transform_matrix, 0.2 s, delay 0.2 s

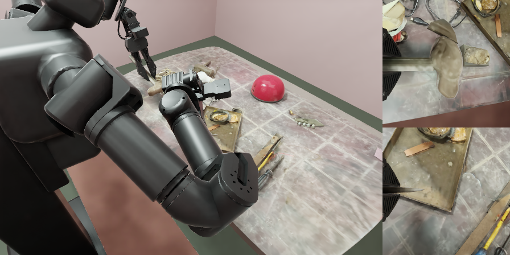R 335 -178 110, 37 4 -93, -54 -80 -25, 10. L 345 199 141, 11 -37 -92, -98 11 -16, 19. Camera -67 -641 707, 44 58 -68, 80 -60 0
right matrix: 0.754 -0.543 0.371 0.335 -0.597 -0.801 0.042 -0.178 0.275 -0.253 -0.928 0.110; gripper: 0.010
left matrix: -0.158 -0.981 0.109 0.345 -0.924 0.108 -0.367 0.199 0.348 -0.159 -0.924 0.141; gripper: 0.019

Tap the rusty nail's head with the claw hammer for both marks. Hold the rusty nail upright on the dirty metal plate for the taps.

right matrix: 0.857 -0.377 0.352 0.322 -0.349 -0.926 -0.143 -0.226 0.380 0.000 -0.925 0.058; gripper: 0.000
left matrix: 0.024 -0.996 -0.083 0.336 -0.939 0.006 -0.343 0.219 0.342 0.086 -0.936 0.053; gripper: 0.000
